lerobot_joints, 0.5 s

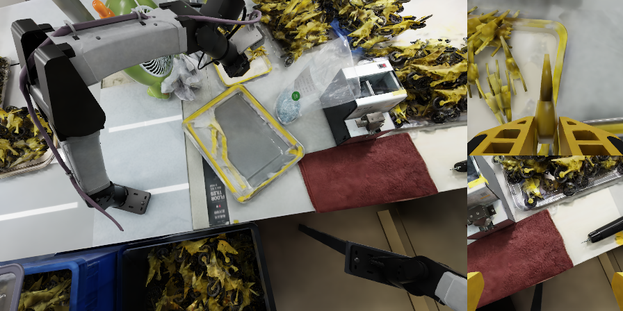R joints -12 77 98 -83 -5 -11, 280 -443 303, 47 -1 -88, 0 -100 1, 94. L joints -31 129 108 -36 2 16, 485 104 94, 46 -31 -83, -71 -69 -13, 16. Camera 78 2 540, 24 13 -96, 23 -97 -7
{"right_j1.pos": -11.8, "right_j2.pos": 77.4, "right_j3.pos": 97.5, "right_j4.pos": -82.7, "right_j5.pos": -4.9, "right_j6.pos": -10.5, "right_grip.pos": 100, "left_j1.pos": -30.9, "left_j2.pos": 128.7, "left_j3.pos": 108.3, "left_j4.pos": -36.2, "left_j5.pos": 2.4, "left_j6.pos": 16.4, "left_grip.pos": 17}

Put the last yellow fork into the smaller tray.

{"right_j1.pos": -11.8, "right_j2.pos": 77.4, "right_j3.pos": 97.5, "right_j4.pos": -82.7, "right_j5.pos": -4.9, "right_j6.pos": -10.5, "right_grip.pos": 100, "left_j1.pos": -27.3, "left_j2.pos": 138.8, "left_j3.pos": 118.7, "left_j4.pos": -35.6, "left_j5.pos": 1.9, "left_j6.pos": 15.9, "left_grip.pos": 0}
